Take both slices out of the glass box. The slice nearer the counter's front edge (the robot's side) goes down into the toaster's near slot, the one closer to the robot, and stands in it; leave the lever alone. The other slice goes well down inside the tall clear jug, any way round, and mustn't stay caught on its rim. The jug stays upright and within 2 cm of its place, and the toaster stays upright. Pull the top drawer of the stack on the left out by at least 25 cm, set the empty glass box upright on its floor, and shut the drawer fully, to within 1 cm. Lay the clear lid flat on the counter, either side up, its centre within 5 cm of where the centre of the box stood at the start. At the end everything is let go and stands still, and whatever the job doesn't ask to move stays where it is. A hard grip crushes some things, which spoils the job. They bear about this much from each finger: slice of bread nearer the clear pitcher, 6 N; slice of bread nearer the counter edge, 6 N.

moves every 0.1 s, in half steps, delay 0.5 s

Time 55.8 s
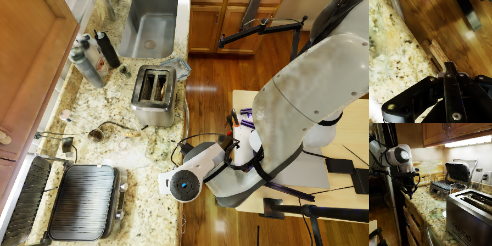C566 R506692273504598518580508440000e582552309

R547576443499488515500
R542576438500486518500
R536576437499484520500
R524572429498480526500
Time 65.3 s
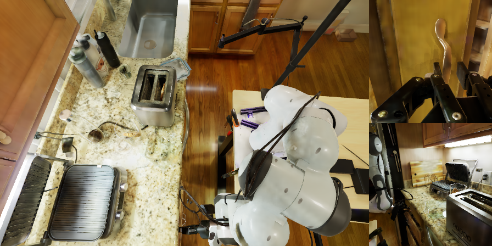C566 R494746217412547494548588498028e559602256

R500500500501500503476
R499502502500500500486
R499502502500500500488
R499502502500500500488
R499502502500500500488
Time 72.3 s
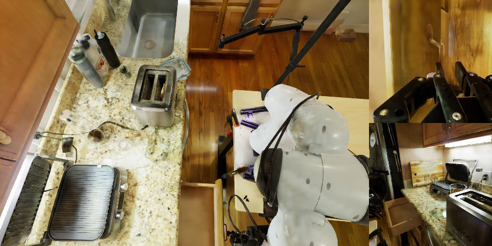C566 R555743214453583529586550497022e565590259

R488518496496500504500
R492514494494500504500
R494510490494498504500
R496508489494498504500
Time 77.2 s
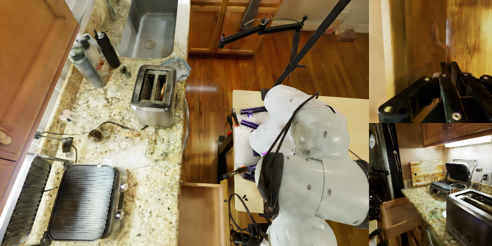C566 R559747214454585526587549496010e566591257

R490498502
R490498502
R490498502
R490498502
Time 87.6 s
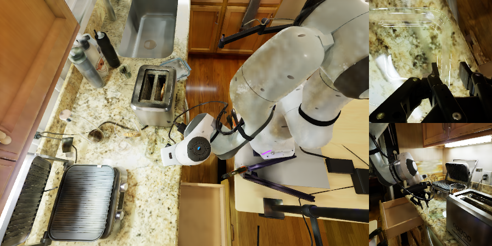C566 R491702298477596517581529449034e574554315

R492518498
R492514498
R492514498
R492514498
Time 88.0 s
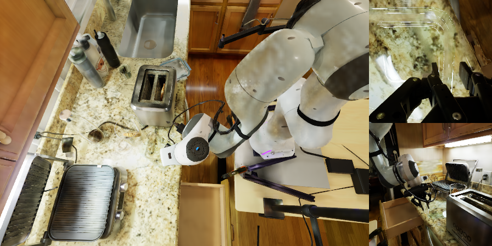C566 R490704299477596517581529448034e571555315

R494512499
R496510500
R497506501
hold
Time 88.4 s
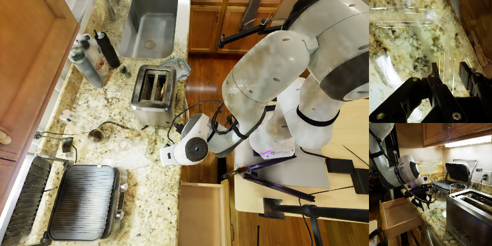C566 R489705299477596517581529448034e570555315

hold
hold
R503496499
R503496499
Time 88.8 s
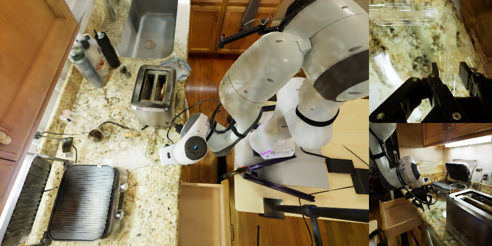C566 R489707298477596515581528449034e568556315

R503496499
R503496499
R503496499
R503496499
R503496499
R503496499
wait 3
R504500502
R504500502
R505502503
R504500502502500501466
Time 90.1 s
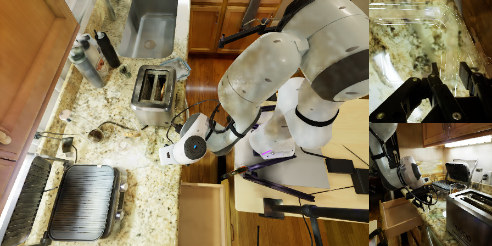C566 R488707298476596515581528449034e567556315

R504500502502500501466
R501500503502500501470
R499500502500500500479
R499500502500500500489
R499500502500500500491
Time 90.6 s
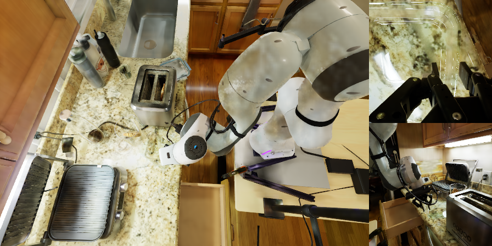C566 R488707298476596515581528449032e568556315

R499500502500500500491
R499500502500500500491
hold
hold
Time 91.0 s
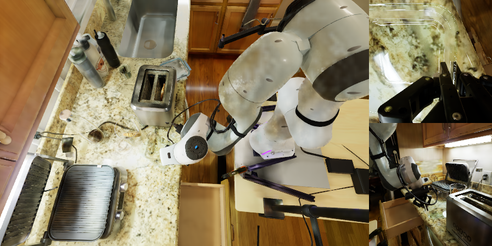C566 R489707298476596515581528449009e568556315

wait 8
R506478496
R514454494
R529452470500494500491
R540450446502488501491
R547458429504484502491
R551468421504482502491
R550474418504482502491
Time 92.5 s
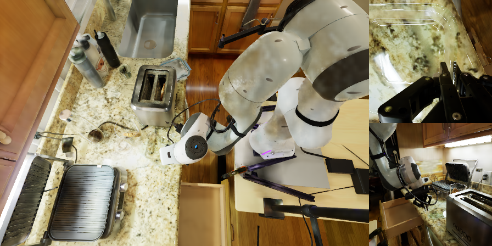C566 R489706299477596515581528448009e569556315

R548478419504484502491
R545480420501486503491
R545480420501486503491
R547480421501486503491
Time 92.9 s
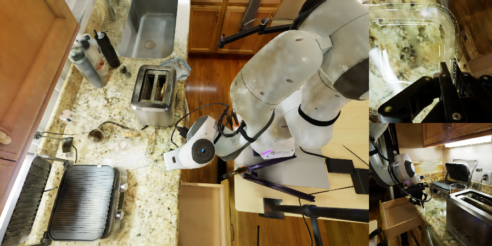C566 R495703291476596513584527452009e574554314

R549478421501486503491
R552478423503486504491
R556478425503486504491
R558480429503486504491
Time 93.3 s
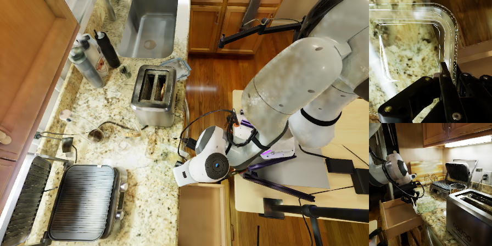C566 R503702279476597510588526461009e578553311

R560480429501486503491
R561482432501486503491
R565482434500486504491
R565482437502486505491
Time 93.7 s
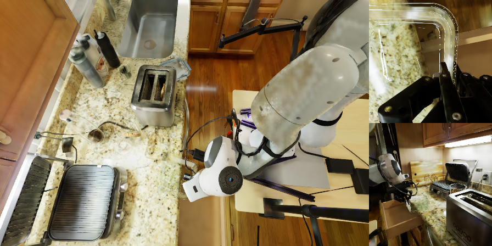C566 R511702268476597508592525470009e581552309

R569482438502486505491
R569482438502486505491
R569482438500486504491
R567488438500486504491
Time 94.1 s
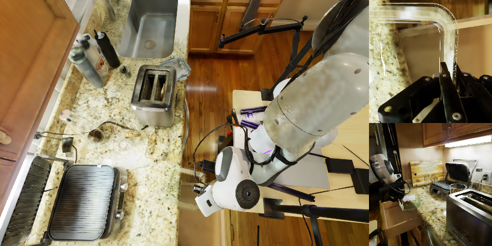C566 R521702257476597506594525478009e584552307

R565494438501486503491
R547518443501490503491
R531540448499492502491
R508566453
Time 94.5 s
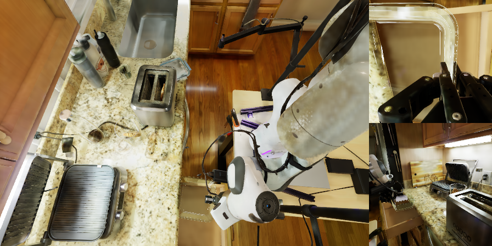C566 R532703249476597504596524487009e587551305

R493586452497500496491
R483598453498502495491
R480604456499504493491
R478606460
